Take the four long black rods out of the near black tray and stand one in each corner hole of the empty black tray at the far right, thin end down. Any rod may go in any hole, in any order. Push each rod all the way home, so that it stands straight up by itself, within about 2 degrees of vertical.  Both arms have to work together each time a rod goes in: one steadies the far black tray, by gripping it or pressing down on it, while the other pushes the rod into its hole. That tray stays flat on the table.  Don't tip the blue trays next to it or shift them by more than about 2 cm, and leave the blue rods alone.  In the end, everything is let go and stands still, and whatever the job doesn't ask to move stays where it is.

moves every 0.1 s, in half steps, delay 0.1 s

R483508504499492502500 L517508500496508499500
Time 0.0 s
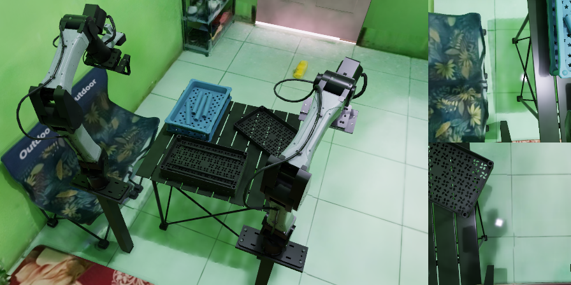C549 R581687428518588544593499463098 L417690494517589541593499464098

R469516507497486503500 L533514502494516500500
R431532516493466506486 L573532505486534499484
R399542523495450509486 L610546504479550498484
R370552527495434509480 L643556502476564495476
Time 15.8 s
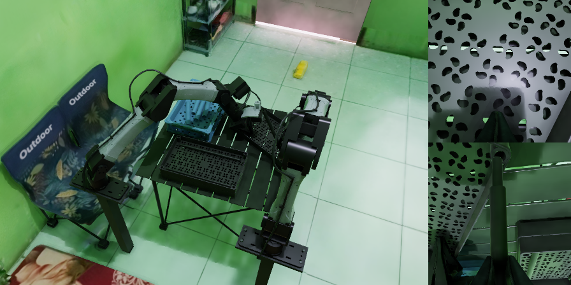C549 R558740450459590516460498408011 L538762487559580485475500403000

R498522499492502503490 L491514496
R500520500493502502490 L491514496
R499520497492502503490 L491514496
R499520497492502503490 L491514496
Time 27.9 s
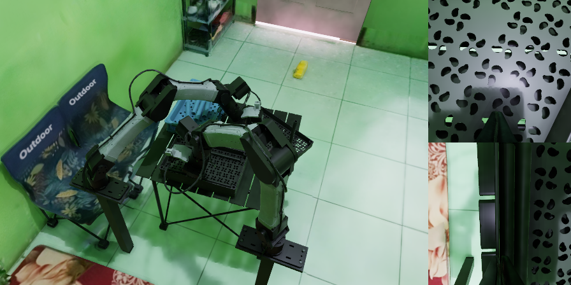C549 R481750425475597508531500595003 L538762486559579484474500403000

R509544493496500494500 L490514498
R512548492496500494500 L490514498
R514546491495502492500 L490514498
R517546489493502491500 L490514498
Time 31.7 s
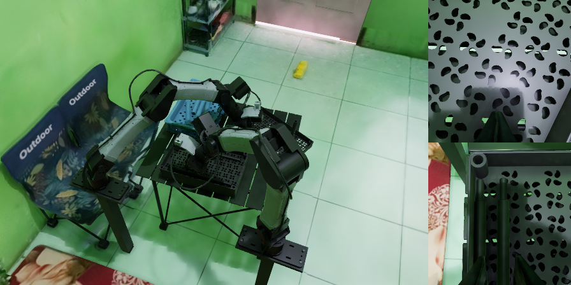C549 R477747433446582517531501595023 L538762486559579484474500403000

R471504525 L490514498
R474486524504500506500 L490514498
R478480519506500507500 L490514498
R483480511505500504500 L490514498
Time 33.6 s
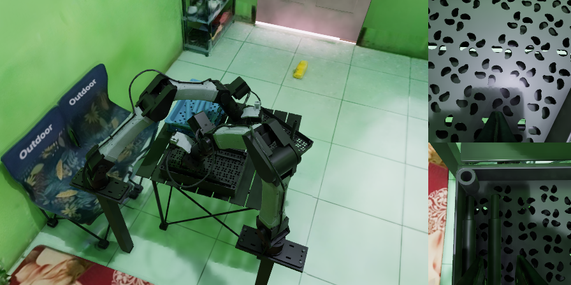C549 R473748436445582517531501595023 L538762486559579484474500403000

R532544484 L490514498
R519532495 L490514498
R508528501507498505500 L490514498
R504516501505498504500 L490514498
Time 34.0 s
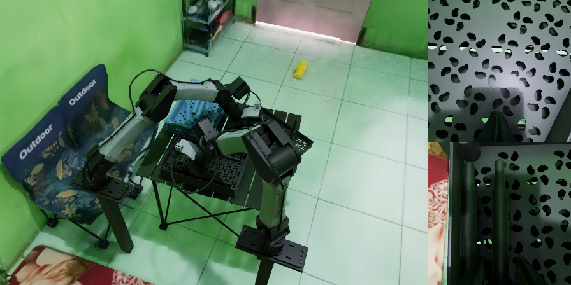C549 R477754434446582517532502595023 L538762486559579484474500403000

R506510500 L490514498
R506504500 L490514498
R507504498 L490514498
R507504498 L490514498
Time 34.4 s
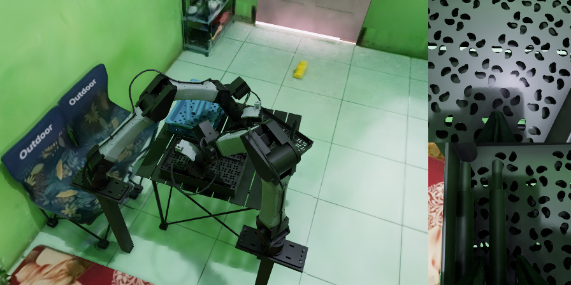C549 R477755435445582518532501595023 L538762486559579484474500403000

R507504498 L490514498
R507504498 L490514498
R506506496 L490514498
R504504495 L490514498
R501502496 L490514498
R501500496 L490514498
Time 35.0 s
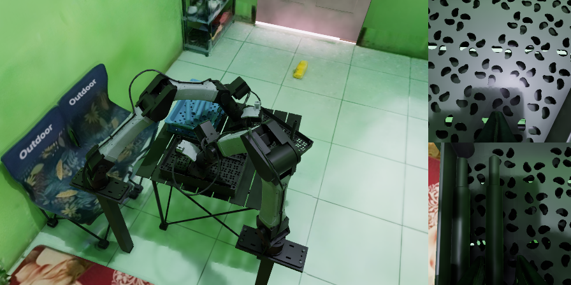C549 R477755435445581518532501595023 L538762486559579484474500403000

R501500496 L490514498
R501500496 L490514498
R501500496 L490514498498498506500
R501500496 L490514498
R501500496 L490514498
R501500496 L490514498
L490514498
L490514498
R503500497500500500477 L490514498
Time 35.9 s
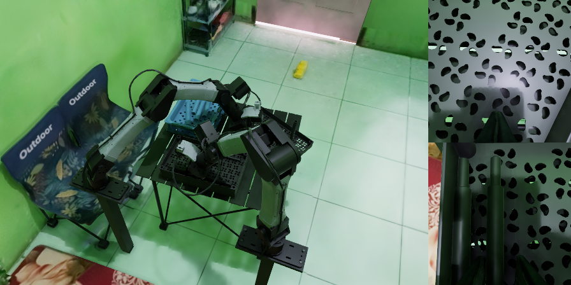C549 R477755435445581518531501595023 L538762486559579484474500403000

R503500499500500500477 L490514498
R503502499500500500490 L490514498
R500500500500500500490 L490514498
R500500500500500500490 L490514498
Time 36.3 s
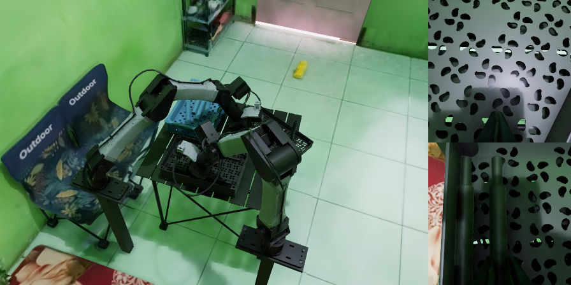C549 R478755434444581517531501595011 L538762486559579484474500403000

L490514498
L490514498
R499484502 L490514498
R500466500 L490514498
R499438502 L490514498
R496410509 L490514498
R505398521498514506490 L490514498
R523402524489528506490 L490514498
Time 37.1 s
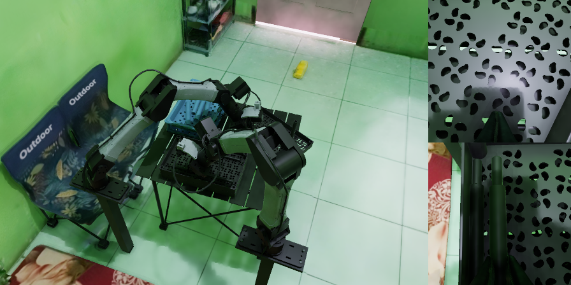C549 R478746433445582516532502595011 L538762486559579484474500403000

R547422523472548506490 L490514498
R561432519461562506490 L490514498
R563436520456570509490 L490514498
R562436518453574510490 L490514498
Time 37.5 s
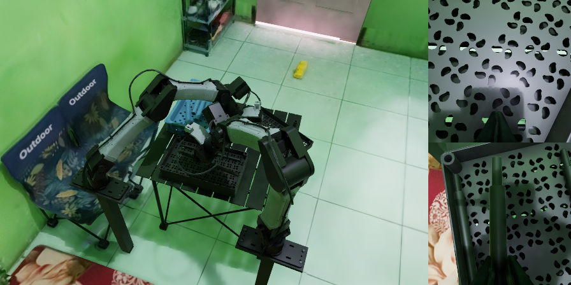C549 R488737437449584519555515582011 L538762486559579484474500403000

R559438519455576511490 L490514498
R557442520456578509490 L490514498
R557448520457580507490 L490514498
R556450522457582507490 L490514498
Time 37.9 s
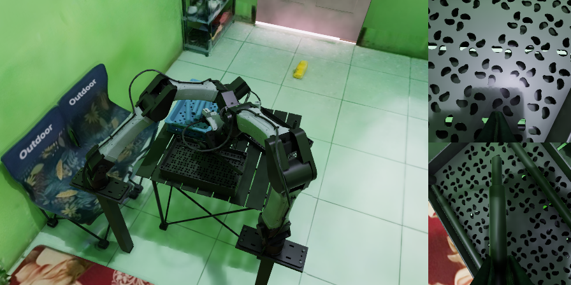C549 R498729440454587518580532551011 L538762486559579484474500403000

R556458526458584503490 L490514498
R559466529459586501490 L490514498
R560478534458586497490 L490514498
R563484537458586497490 L490514498
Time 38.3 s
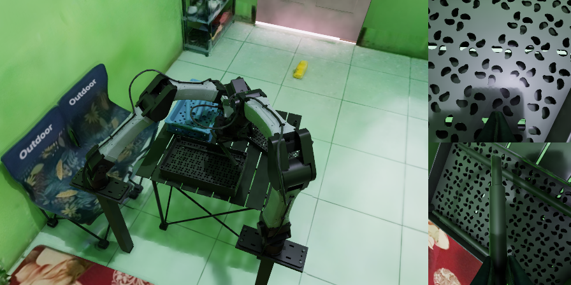C549 R506723444460590518592539509011 L538762486559579484474500403000

R563488542461588496490 L490514498
R564490544464588494490 L490514498
R566492547464590493490 L490514498
R567496549466590493490 L490514498
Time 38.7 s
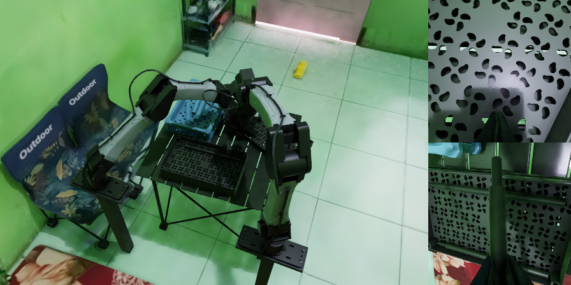C549 R515721450468593516586536465011 L538762486559579484474500403000

R570502551469590492490 L490514498
R574506552469590492490 L490514498
R580510554471592491490 L490514498
R583514558473592492490 L490514498
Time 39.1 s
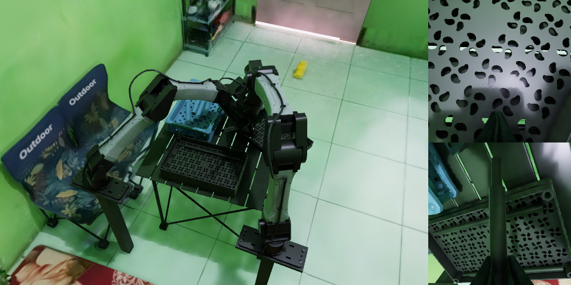C549 R525721459476596513564526427011 L538762486559579484474500403000

R587518557472592494490 L490514498
R592522557474592494490 L490514498
R599526555475592497490 L490514498
R605530551477592500490 L490514498
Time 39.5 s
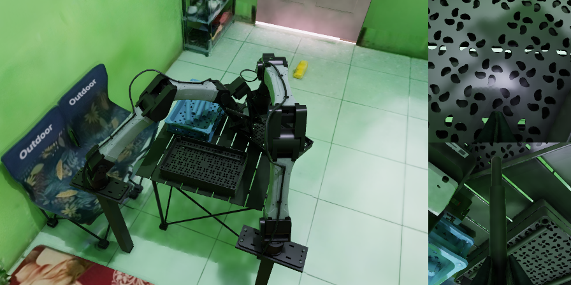C549 R539724469482598511526515405011 L538762486559579484474500403000

R613530546481592505490 L490514498
R618532544482592508490 L490514498
R626528534487590516490 L490514498
R629522533491586524490 L490514498
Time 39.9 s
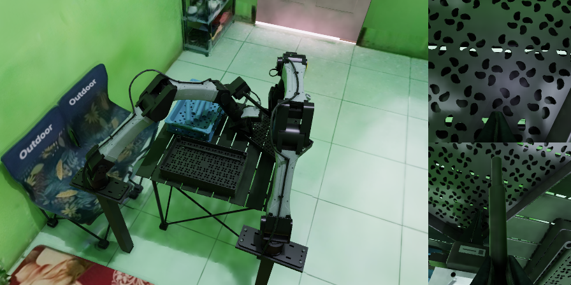C549 R558728476482598511481508402011 L538762486559579484474500403000

R631510521497580531490 L490514498
R631500516503574536490 L490514498
R610500504508560535490 L490514498
R588504500509548533490 L490514498
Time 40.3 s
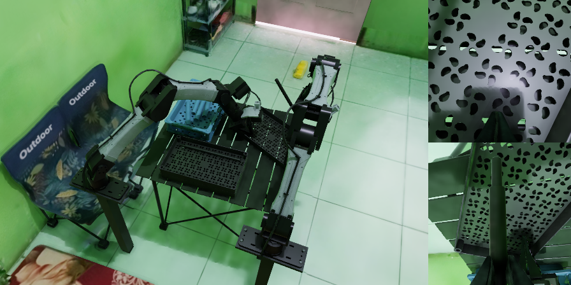C549 R582728478474594522443504418011 L538762486559579484474500403000

R552526503508532524490 L490514498
R525546512506520517490 L490514498
R503558514502510511490 L490514498
R502546516504506506490 L490514498
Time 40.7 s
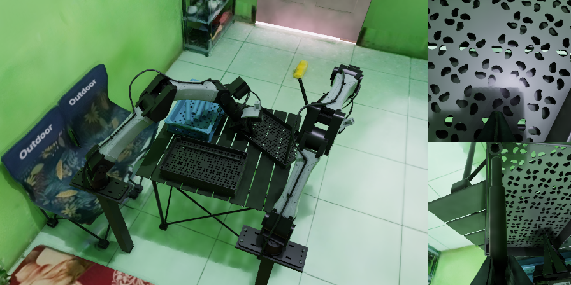C549 R588734476467591527433497426011 L538762486559579484474500403000

R508520518506504500490 L490514498
R507508516507504498490 L490514498
R506498513505504498490 L490514498
R505498508 L490514498
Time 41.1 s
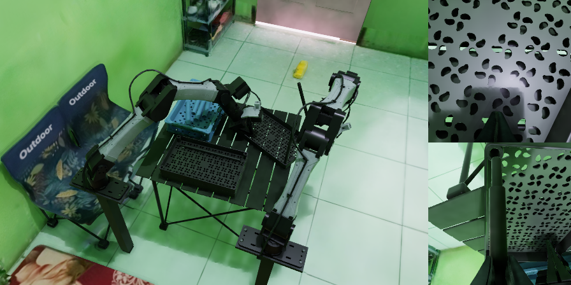C549 R588737477467590529432498426011 L538762486559579484474500403000

R505494508 L490514498
R504492506 L490514498
R504492506 L490514498
R505494504 L490514498
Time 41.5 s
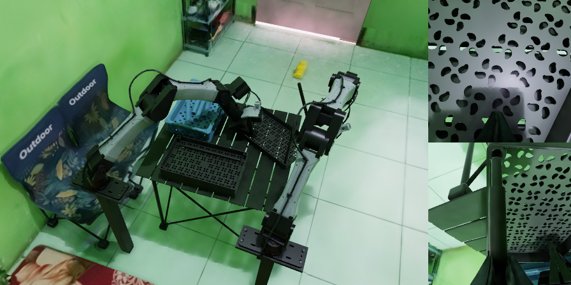C549 R589737477467590529431499427011 L538762486559579484474500403000

R503494503 L490514498
R503494503 L490514498
R503494503 L490514498
R503494503 L490514498
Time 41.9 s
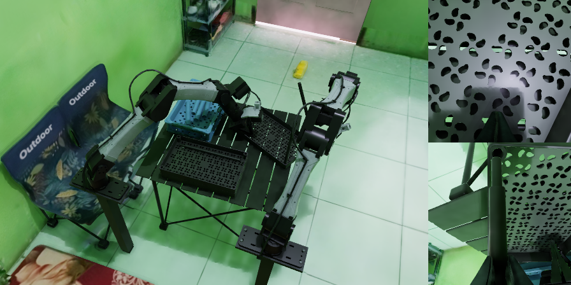C549 R589737478467590530431499428011 L538762486559579484474500403000

R502496501 L490514498
L490514498
L490514498
L490514498
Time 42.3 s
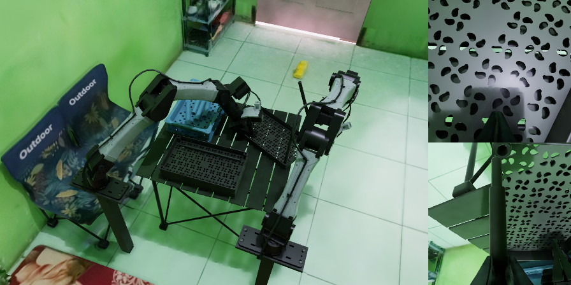C549 R589736478468590531431500428011 L538762486559579484474500403000

R497504497 L490514498
R496508494 L490514498
R496510494 L490514498
R495512492499500497490 L490514498
R496506494 L490514498
R498502495 L490514498
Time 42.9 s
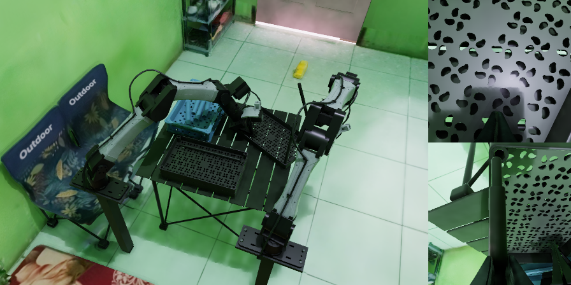C549 R589738477467590530431499428011 L538762486559579484474500403000

L490514498
L490514498
R497500497 L490514498
R498502495 L490514498
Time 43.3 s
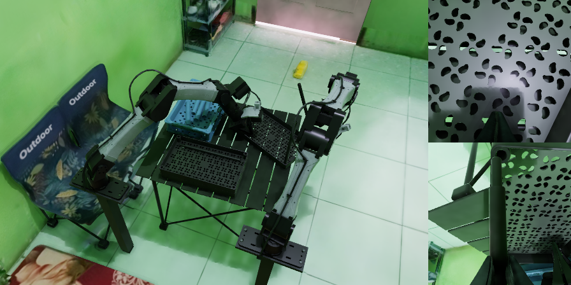C549 R589738478468590531431500428011 L538762486559579484474500403000

R497500497 L490514498
R497500497 L490514498
L490514498
L490514498
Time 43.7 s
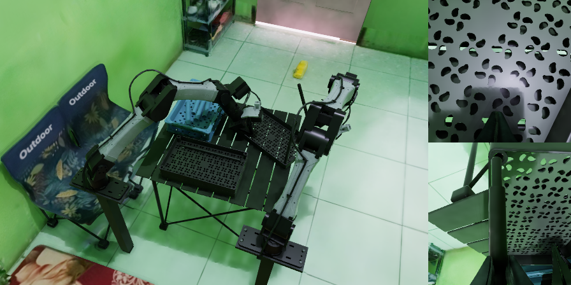C549 R589738477469590530431500428011 L538762486559579484474500403000

L490514498
L490514498
L490514498
L490514498
L490514498
R497500501 L490514498
R497502503 L490514498
R497502503 L490514498
L490514498
L490514498
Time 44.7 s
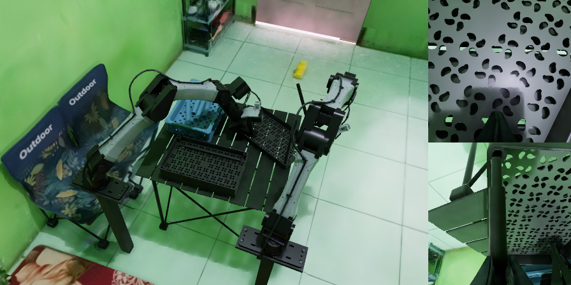C549 R588738477469590530431501428011 L538762486559579484474500403000

L490514498
L490514498
L490514498
L490514498
L490514498
L490514498
L490514498
L490514498
L490514498
L490514498
R500506500 L490514498
R500512500499500504490 L490514498
R501518498497500503490 L490514498
R500522500496500505490 L490514498
R500528500494500504490 L490514498
